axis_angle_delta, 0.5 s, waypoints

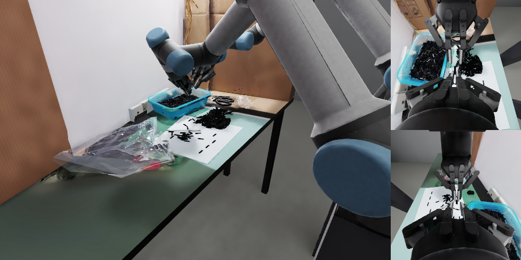R 709 -8 183, 0 77 -64, 100 0 0, 19. L 710 44 166, 0 -55 -84, -100 -1 0, 5. Camera 87 813 549, 52 -69 -50, -80 -60 0

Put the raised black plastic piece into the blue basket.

right position: 0.0 0.8 -0.8; rotation: 0.39 0.92 0.12 0.3; gripper: 1.9
left position: 0.0 0.0 0.0; gripper: 0.0
